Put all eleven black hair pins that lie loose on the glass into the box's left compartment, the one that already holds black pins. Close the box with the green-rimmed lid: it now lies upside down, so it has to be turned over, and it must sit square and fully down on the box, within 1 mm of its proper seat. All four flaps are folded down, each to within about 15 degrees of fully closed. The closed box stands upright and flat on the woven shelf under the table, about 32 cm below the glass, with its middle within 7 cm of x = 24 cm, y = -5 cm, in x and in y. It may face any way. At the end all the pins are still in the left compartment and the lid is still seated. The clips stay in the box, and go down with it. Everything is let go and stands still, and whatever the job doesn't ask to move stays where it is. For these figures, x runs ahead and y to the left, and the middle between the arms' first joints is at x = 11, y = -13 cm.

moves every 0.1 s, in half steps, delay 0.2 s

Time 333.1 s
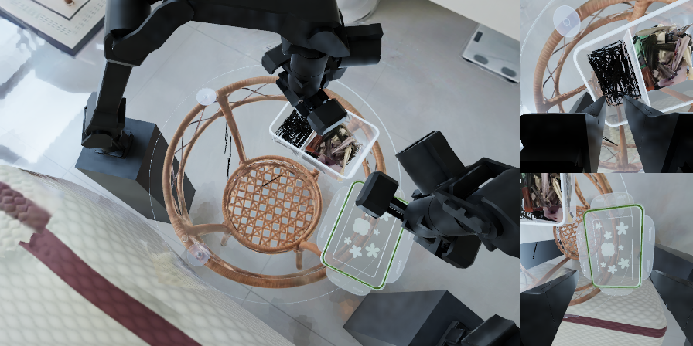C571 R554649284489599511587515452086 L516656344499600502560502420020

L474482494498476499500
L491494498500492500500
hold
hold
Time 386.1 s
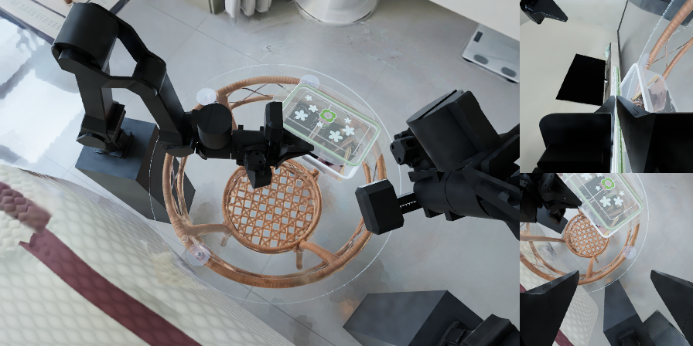C571 R551627292491595529594499533085 L524653321600507500493597477001

hold
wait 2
L497502497
L495502493
L496502492
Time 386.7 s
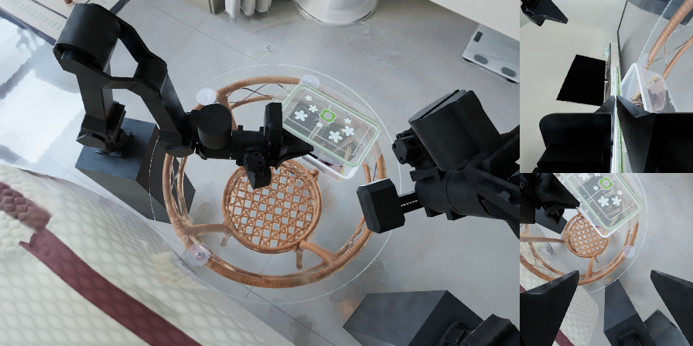C571 R552627292491595529594499533085 L524653321600508499492597478001

L496502492
L496500492498502499499
L495502493
L495502493500502500514
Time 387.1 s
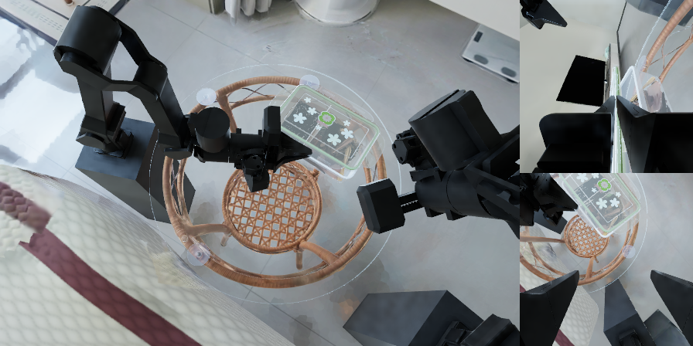C571 R552627292491595529594499533085 L523654319600508499492597478001

L497500495500500500511
L497500495500500500524
L497500495500500500510
L495500493500500500519
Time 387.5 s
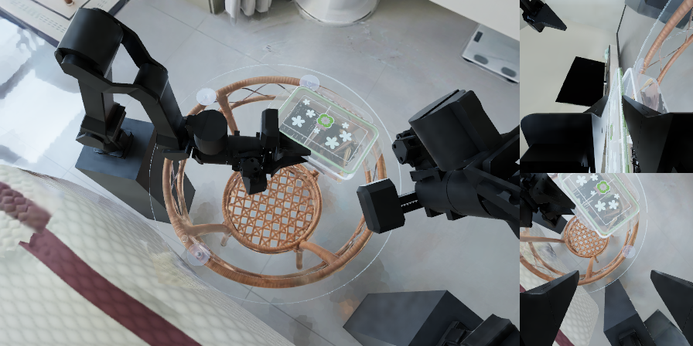C571 R552627292491595529594499533085 L522654318600508498492597478017

L495498493500500500510
L498498496500500500515
L498498496500500500507
L498498496500500500514
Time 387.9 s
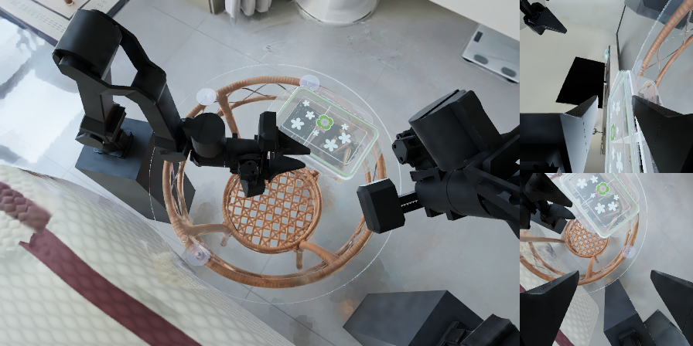C571 R552627292491595529594499533085 L521654316600508498492597478041

L497500497500500500508
L497498497498500499517
L498498496498500499511
L497500495500500500524
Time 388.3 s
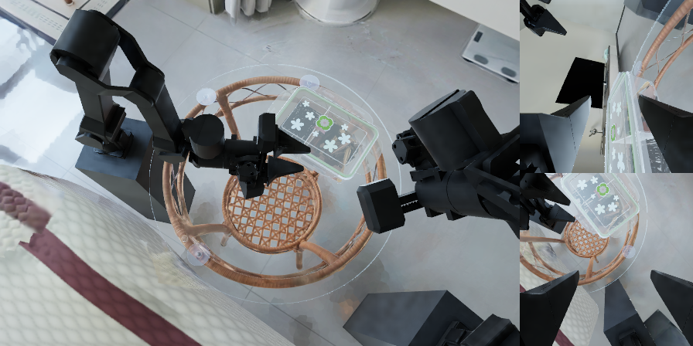C571 R552627292491595529594499533085 L521654316600508498492597478059

L494500492500500500516
L492496488500498500509
L490490484
L489466488
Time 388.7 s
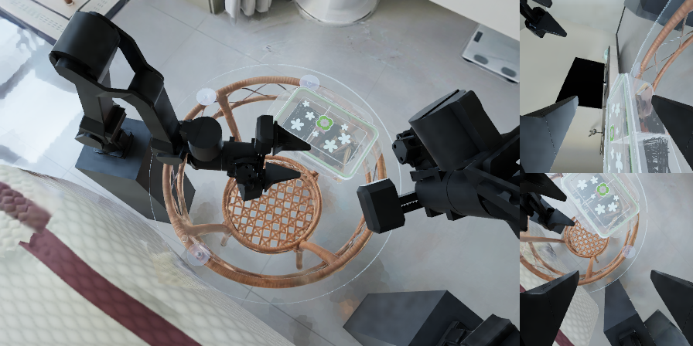C571 R552627292491595529594499533085 L520654314600508498492597478087

L485446490
L481422497
L479406501
L487440503
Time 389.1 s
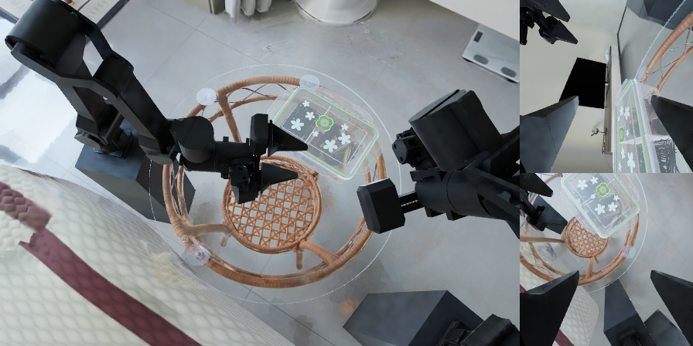C571 R552627292491595529594499533085 L518646312600507498492597478087

L497478500
hold
hold
hold
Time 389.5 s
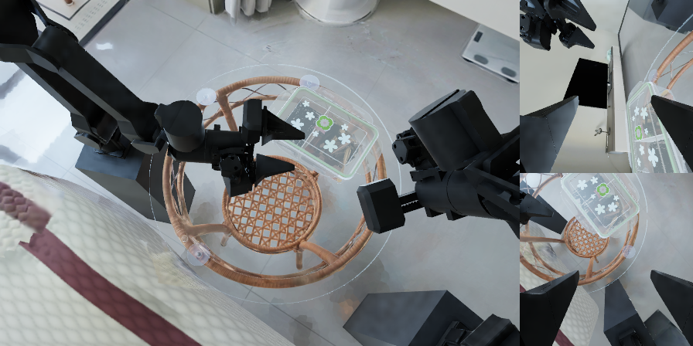C571 R552627292491595529594499533085 L516636312600508498492597478087

L502500504499500502500
L505504504493500505500
L509512505487498510500
L512518507478496513500
L515524513473494517500
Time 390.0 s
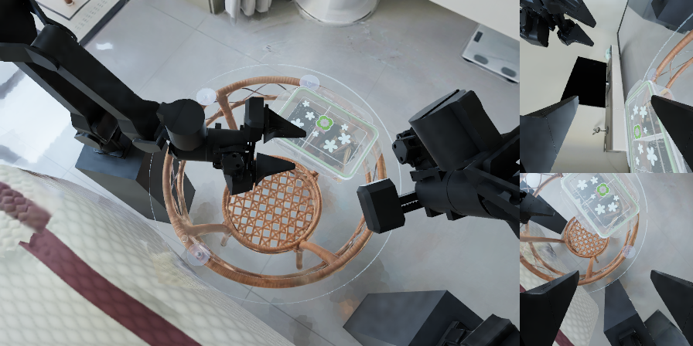C571 R552627292491595529594499533085 L516637313599511499489596474087

L516530518468492523500
L515532523463488526500
L512536526457484529500
L508534528456480528500
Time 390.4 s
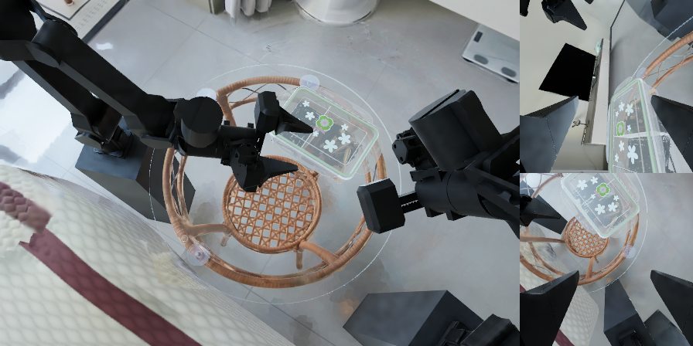C571 R552627292491595529594499533085 L519643317597526502478585453087

L503536531453476531500
L497534534452472533500
L492530535450468531500
L485526534452464530500
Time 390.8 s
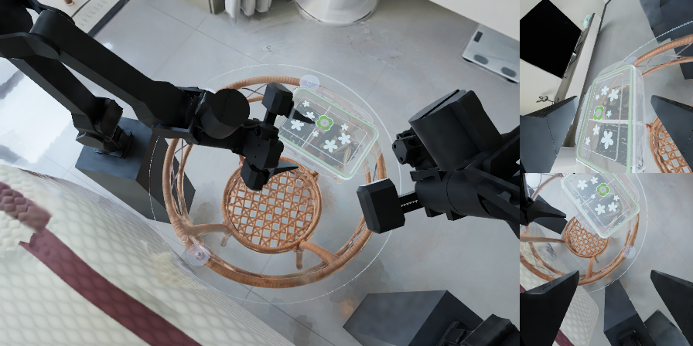C571 R551627292491595529594499533085 L520650323588547507474561425087

L480524533454462530500
L476520532456462528500
L473516529458462525500
L470512527464462522500
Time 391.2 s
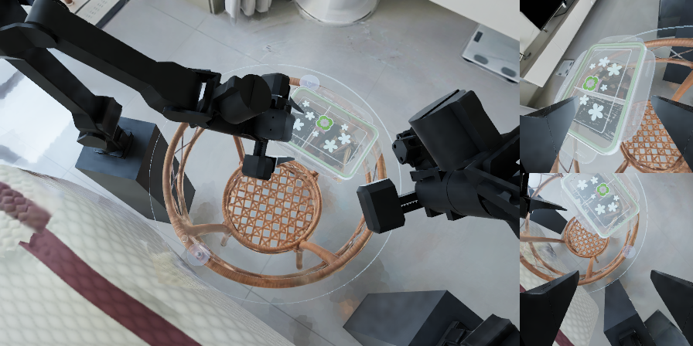C571 R551627292491595529594499533085 L516655330574567512488529405087

L471508523468464520500
L473506519475468518500
L476504514480474515500
L481502510485480511500
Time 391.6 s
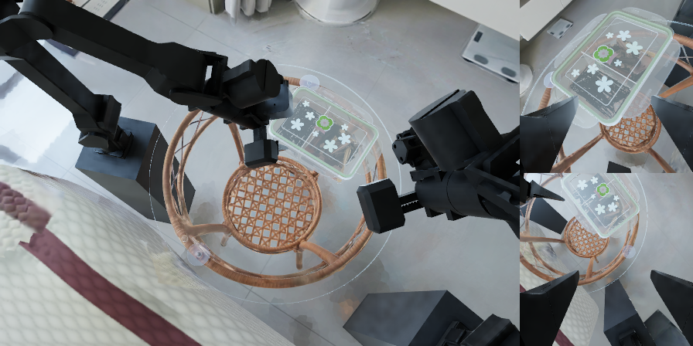C571 R551627292491595529594499533085 L510657334561578513508510401087

L489500507491488505500
L497498503496494502500
hold
hold
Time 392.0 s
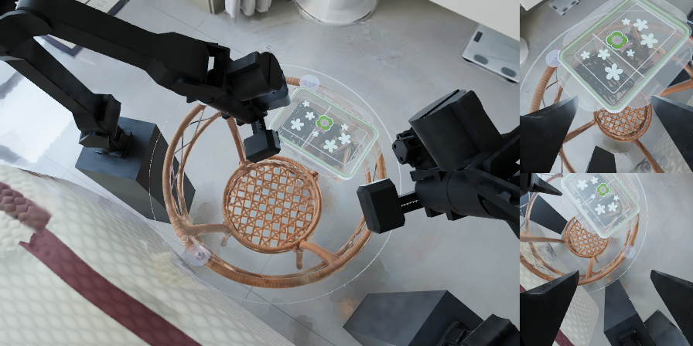C571 R551627292491595529594499533085 L507657336555583513521502402087

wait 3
R499500504499504502500
R495502509497510503500
R494506516493520505500
R494510526489528507500
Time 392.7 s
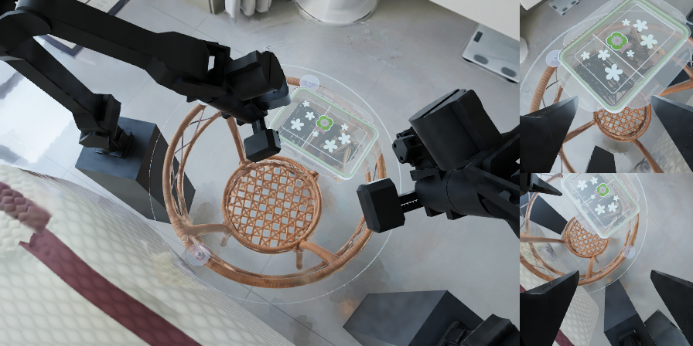C571 R551627293491595529595500531085 L507657336555583513521502402087

R493512536488536511500
R494518542485544511500
R493522549483552512500
R492526553481558513500
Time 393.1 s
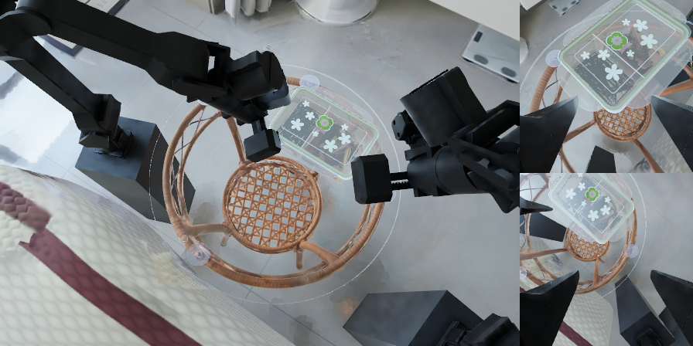C571 R550629298491597525599506511085 L507657336554583513521502402087

R495532556480562515500
R500538560480564515500
R503540562480566512500
R504542564480566512500
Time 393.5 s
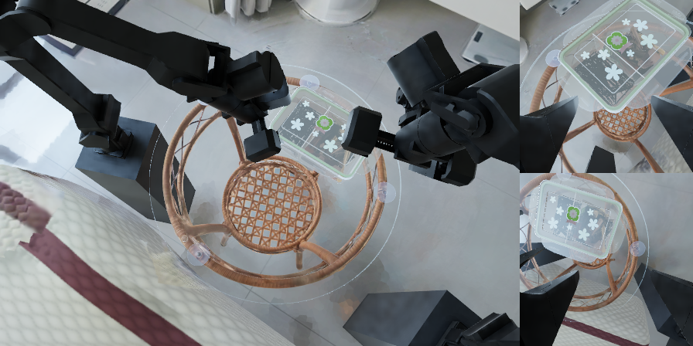C571 R548636311491599514592514464085 L507657336554583513521502402087

R508546562480566512500
R512548557478564510500
R515548554480562509500
R514546548482556509500
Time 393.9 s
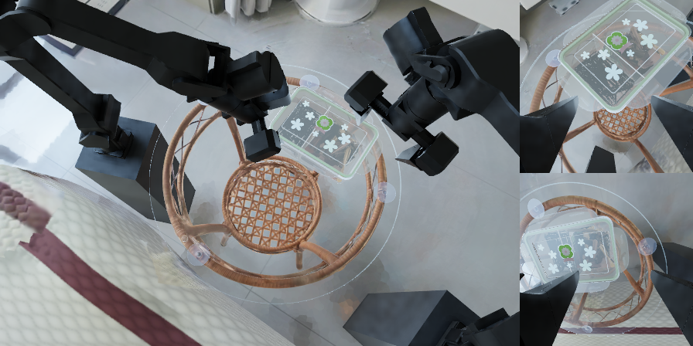C571 R549644322490599506569512429085 L507657336554583513521502402087

R517544543484552507500
R515540536486544504500
R513532529489536504500
R510524522490526502500
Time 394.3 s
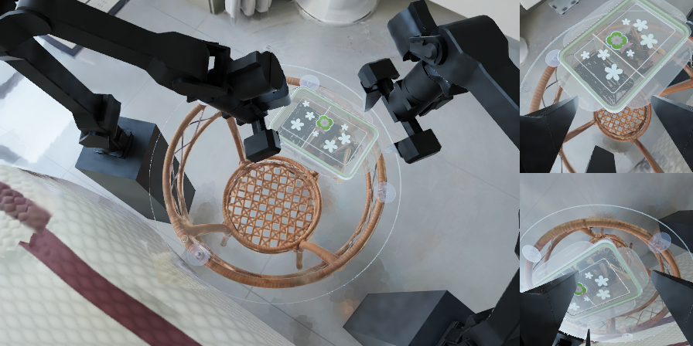C571 R553653332486599499537504407085 L507657336554583513521502402086

R504514514496516502500
R501506506499506502500
hold
hold
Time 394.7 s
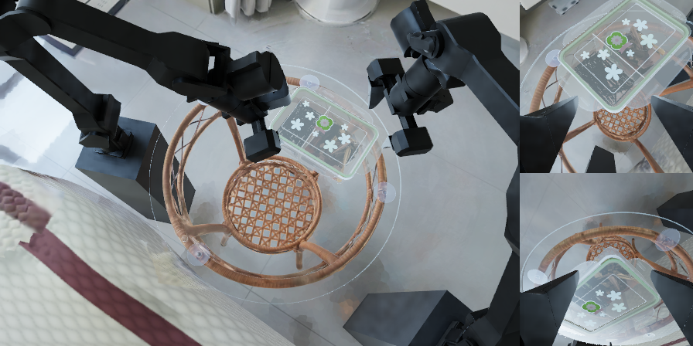C571 R554658336485599497521500402085 L507657336554583513521502402086

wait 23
R500502500 L498504499
R500506500 L500506500
R500510500 L500510500
R500510500 L503508500
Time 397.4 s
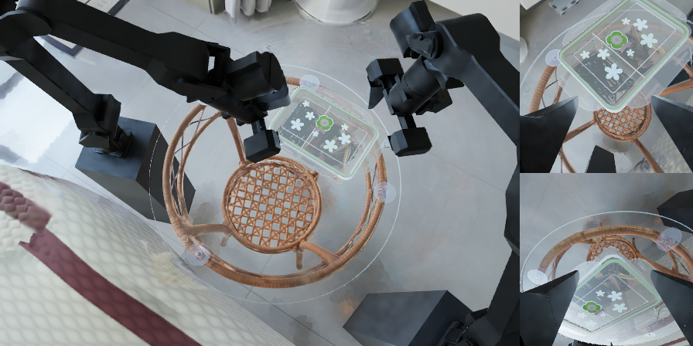C571 R554658335485599496521500402085 L507657336554583513521502402086

R498506499 L501506498
R498508499 L500506500
R500506500 L502508501
R500508500 L502508501
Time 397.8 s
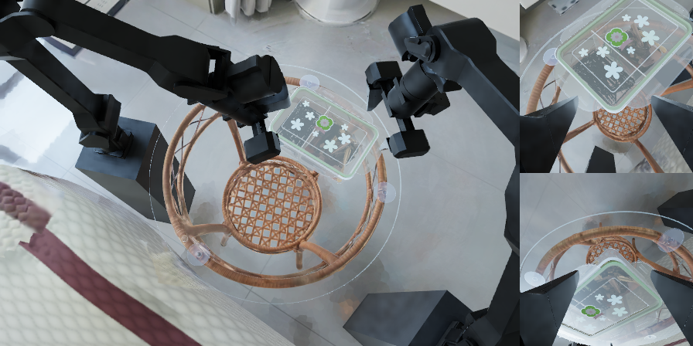C571 R554660335485599496521499402085 L507659336554583513521502402086

R497508500 L500508500
R497508500 L502508501
R497510500 L503508500
R496508499 L502508501
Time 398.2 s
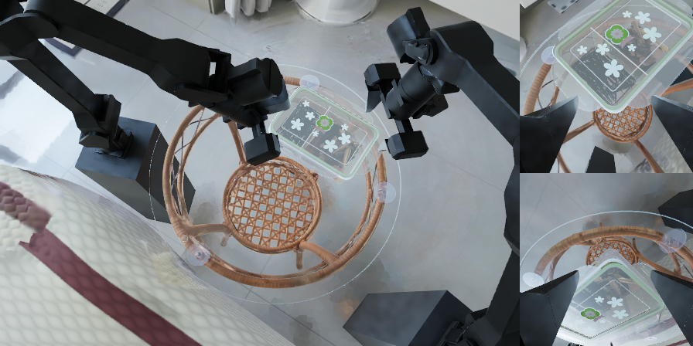C571 R554661335485599496522500402085 L507661336554583513521502402086

R497508500 L503508503
R497508500 L504508501
R498510499 L503508500
R497510500 L503508500
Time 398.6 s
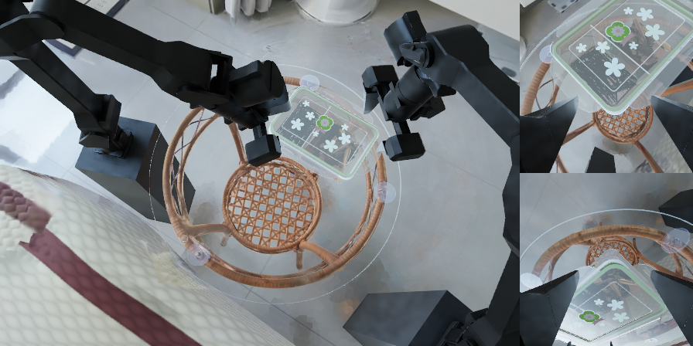C571 R553663335485599496522500402085 L508662336554583513521502402086

R498510499 L503508500
R497508497 L502508501
R496508499 L502508501
R493508499 L504508501
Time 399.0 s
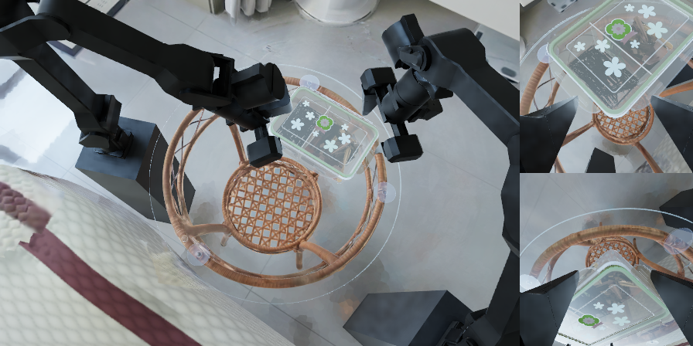C571 R553664335485599496522500402085 L508664336554583513521502402086

R497506500 L504504501
R496502499 L506502499
R493502499 L506500499
R493502499 L509500502
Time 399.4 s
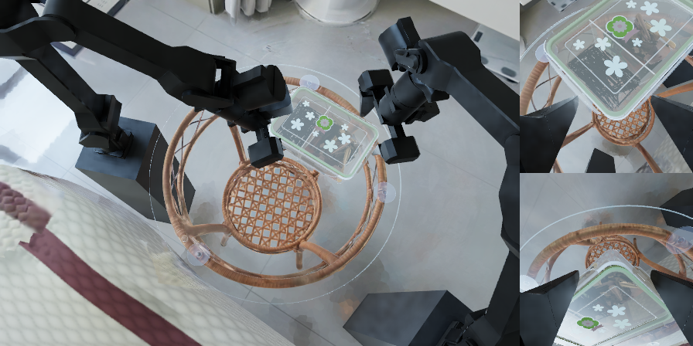C571 R552665335485599496522500402085 L509665337554583513521502402086

R491502498 L509500502
R491502498 L509498502
R490502497 L509498502
R490502497 L512498502
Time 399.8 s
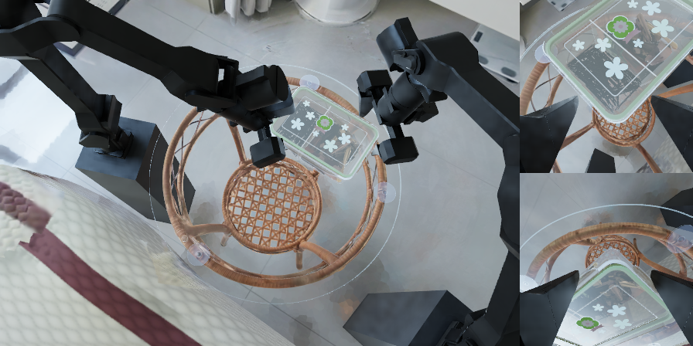C571 R552666335485599497521500402085 L509666337554583513521502402086

R500500500 L500500500
R500500500 L500500500
hold
hold
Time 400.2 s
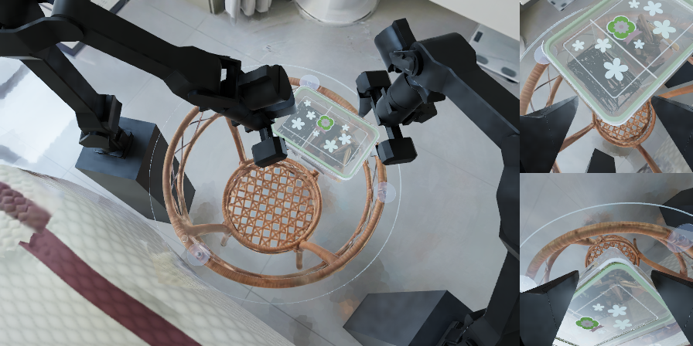C571 R552666335485599496521499402085 L510666337554583513521502402086

hold
R508500506501498498500 L513496503500498500500
R519500511501496496500 L520500504500496500500
R525500513501494496500 L526498506500494500500
R525500513500494497500 L526498506500494500500
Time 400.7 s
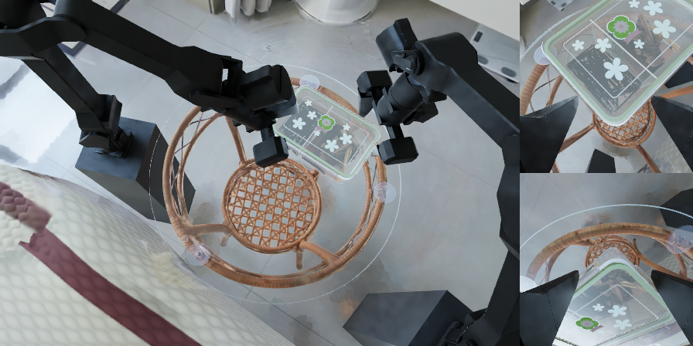C571 R553666335486599496522499402085 L511666338553583514522502402086

R527500515500496497500 L527498505500494500500
R521500512500496497500 L522496505
R521500512503496497500 L520498504498496499500
R521500512503494497500 L523498504498496499500
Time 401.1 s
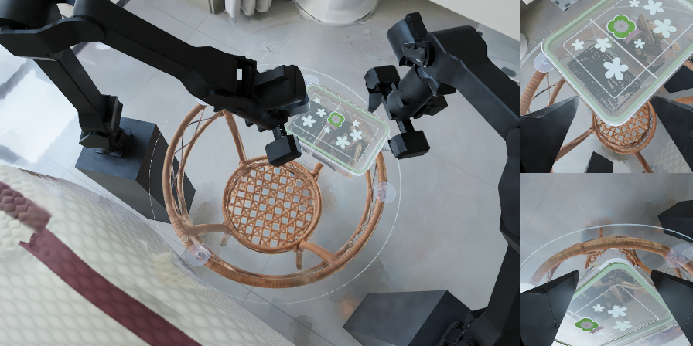C571 R558666338488599496525499403085 L516666339553583516525502403086

R527500515500494497500 L527498505500494500500
R527500515500494497500 L529498506
R527498515501496496500 L527498505500494500500
R519498511 L520498504
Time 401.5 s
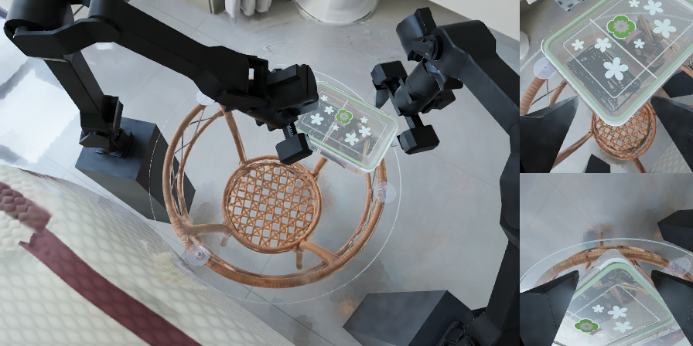C571 R562666340490599496529499404085 L521666340552583518529502404086

R519500511501496498500 L520498504498496499500
R523498514501494498500 L525498505498496499500
R527500515501494496500 L527496505498494499500
R526500516501496496500 L527496505
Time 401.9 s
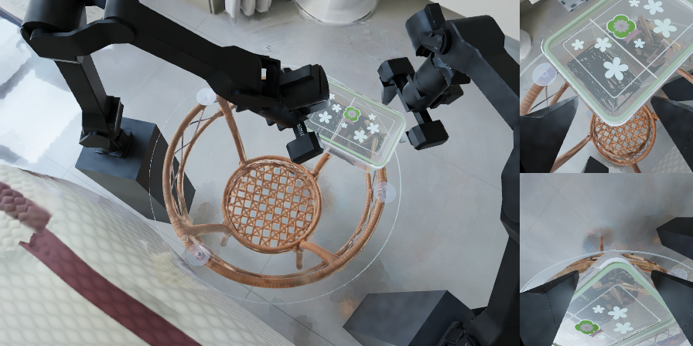C571 R567666343492600496531499405085 L525666341552584519532502405086

R526498516503494497500 L527496505500494500500
R519498511 L522498505
R519500511501496498500 L522498502501496498500
R523500514501496496500 L525498505
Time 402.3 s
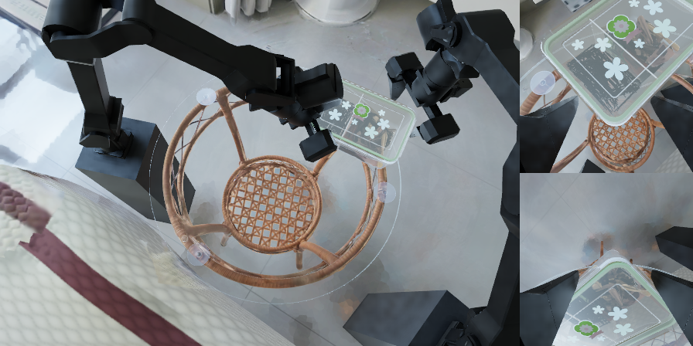C571 R572666345494600497535499406085 L530666342551584521535502406086

R527500515501496496500 L529498506498494499500
R525500513501494496500 L529498506500494500500
R525498513501494498500 L527496505500494500500
R519498511 L517498504
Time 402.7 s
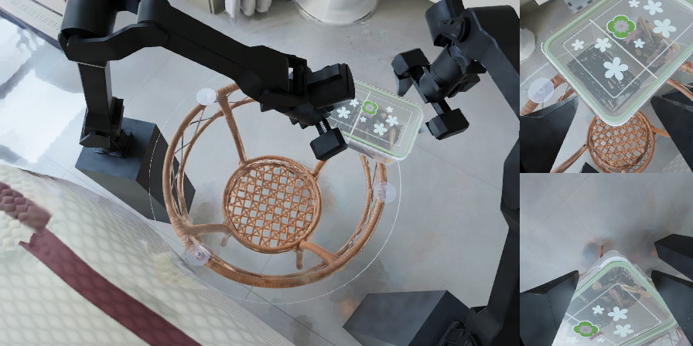C571 R576666348497600497538499408085 L535666343550583523538502408086

R516488508501498498500 L501486498
R518476507504500498500 L487476494
R516476503508500499500 L482472490
R514482499508502499500 L481474492
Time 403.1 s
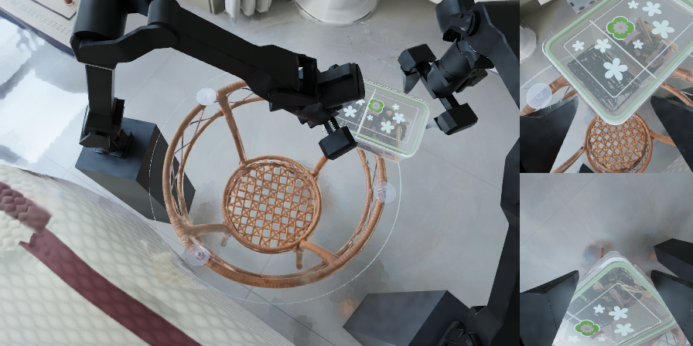C571 R580664350497600499541500409085 L537664343550583524540502408086

R511486496508502499500 L481476492
R508484496508500499500 L481476492
R510484498510500501500 L480478493
R510484498510500501500 L482476493
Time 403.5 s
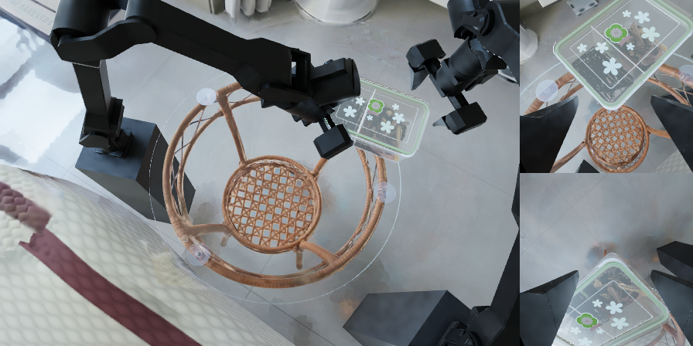C571 R582661350497600504540505409085 L534659341550583524540502408086

R509486495508500499500 L482478493
R511484496508500499500 L482478490
R509486495507500501500 L481480492
R511486493510500501500 L481478492
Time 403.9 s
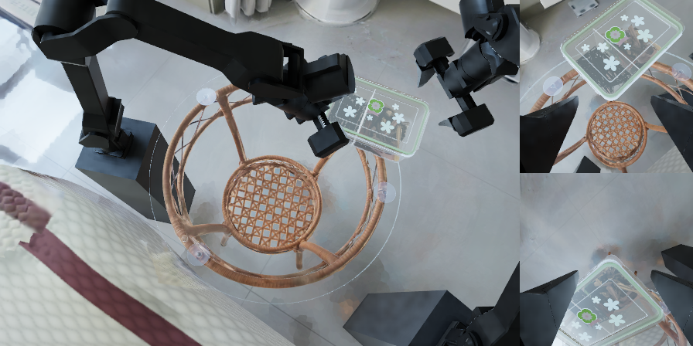C571 R583658349497599510541510409085 L531655340550583524540502408086

R512488492510500501500 L479480491
R512488492510500501500 L479480491
R512486492507502501500 L481480489
R511488493507500501500 L481480489
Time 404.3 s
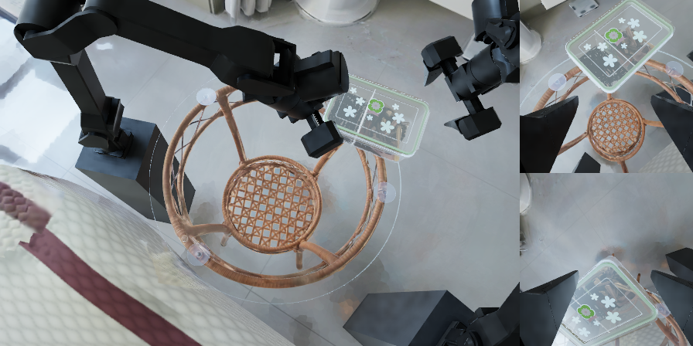C571 R585656348496599516541516410085 L527650338550583524540502408086

R511488493508500499500 L482480490
R511490493507500501500 L484484492
R509490495506502499500 L485486493
R509490495506502499500 L487488494
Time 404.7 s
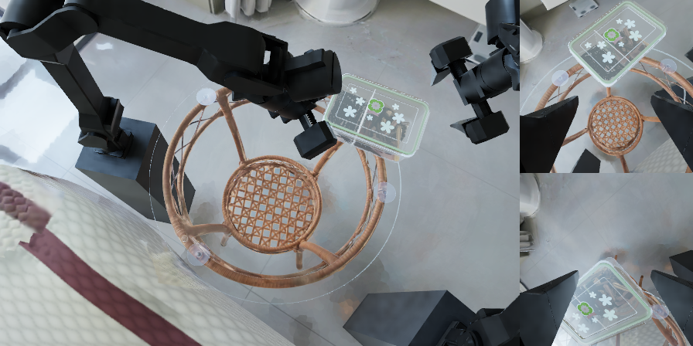C571 R587653346495598521541521411085 L524646336550583524540502408086

R509494495507500501500 L488488493
R508494496508500499500 L490488494
R507494495506500499500 L491490495
R504494495506500499500 L493490496
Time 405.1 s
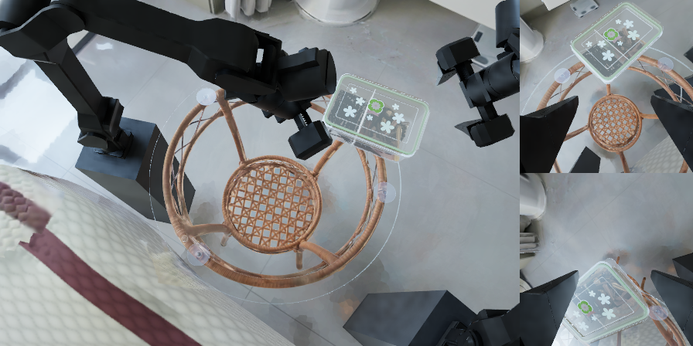C571 R588652345495597526540525412085 L522644334550583524540502408086

R507496495506500499500 L493492496
R507496495 L491494498
R505496497504500501500 L493492496
R505496497506502499500 L493492496
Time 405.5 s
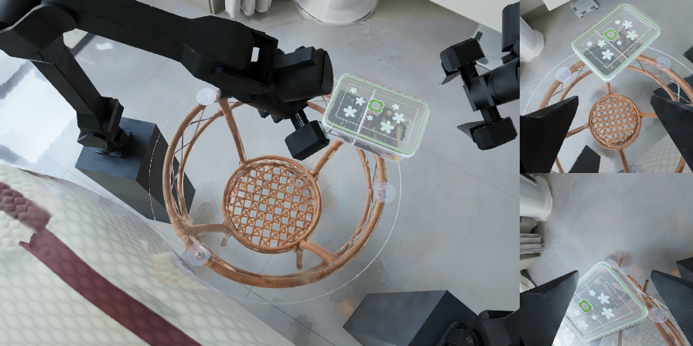C571 R589651345495595530541529413085 L520642334550583524540502408086

R505496497 L493494496
R504494498504500501500 L494492498
R507496498504500501500 L494492498
R507498498506500499500 L494494498
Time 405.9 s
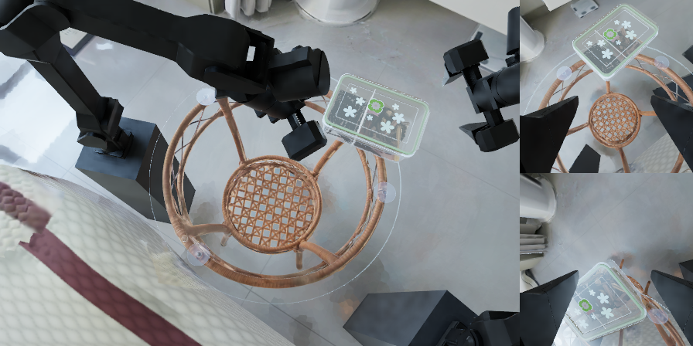C571 R590650344495595532540531414085 L519640333550583524540502408086

R504496498 L493492496
R505496497503500500500 L494492498
R504496495503502500500 L494492498
R503496497 L496494499
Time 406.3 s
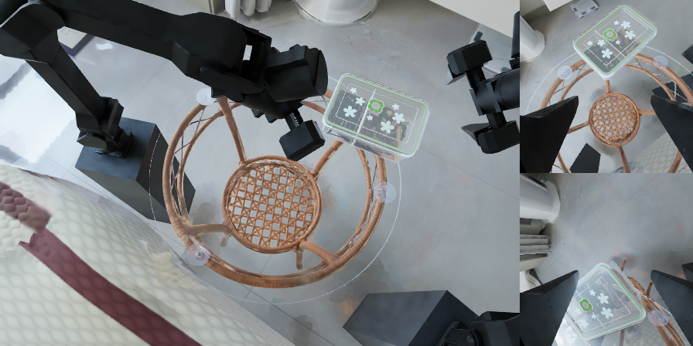C571 R591649344495594535540534415085 L518639332550583524540502408086

hold
hold
hold
hold
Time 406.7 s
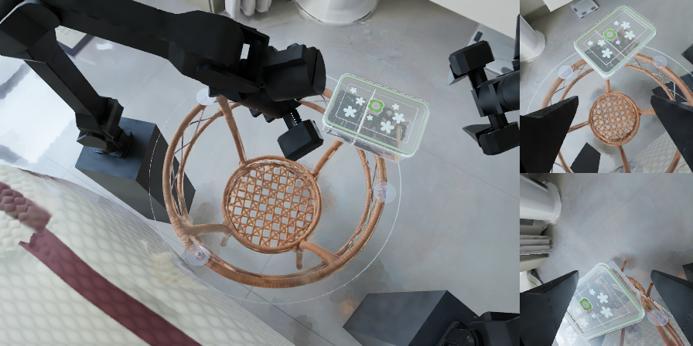C571 R591649343495593536540535415085 L517638332550583524540502408086

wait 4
R502502501503500500500
R501506506
R501510511504500501500
R500516516507502504500
R501522521509504505500
R499528526510502506500
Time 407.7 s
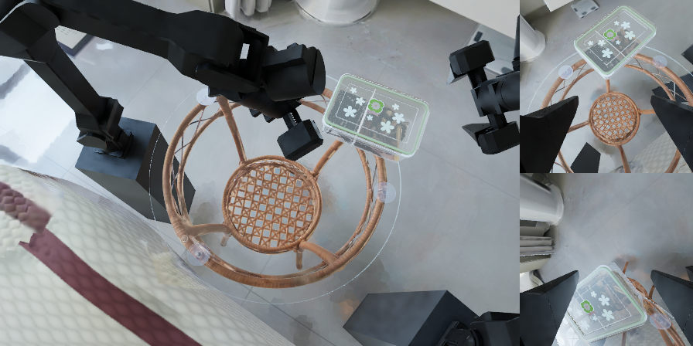C571 R591650345495592539540537416085 L517638332550583524540502408086

R503530528510504506500
R501532530513504506500
R502534533515504507500
R503536531516504508500
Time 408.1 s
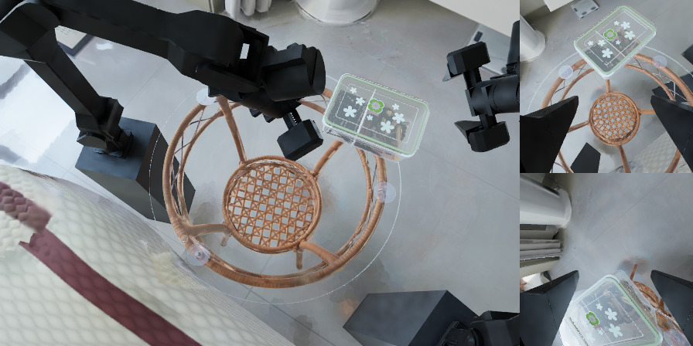C571 R592655350493589546536545418085 L517638332550583524540502408086

R501538530518504510500
R500538528519504508500
R504538527521504509500
R504536524521504509500
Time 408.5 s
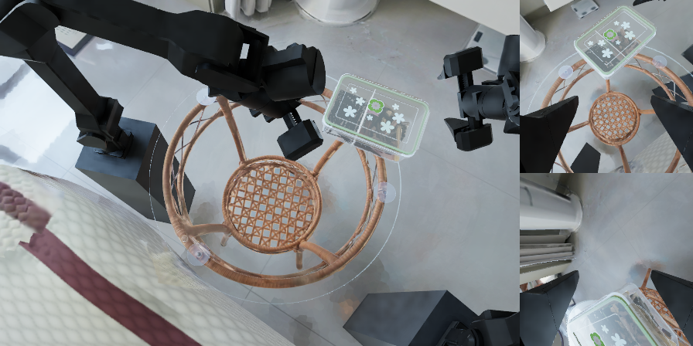C571 R592662356490582556531556423085 L517638332550583524540502408086

R504536517521504509500
R503532513521504509500
R501530508522502511500
R502526504522502511500
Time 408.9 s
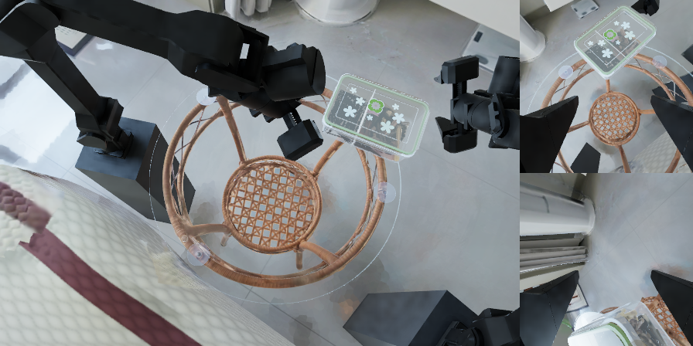C571 R593669360487573568524568431085 L517638332550583524540502408086

R503522500521502509500
R501518496522502508500
R499516489522500508500
R498512483521500509500
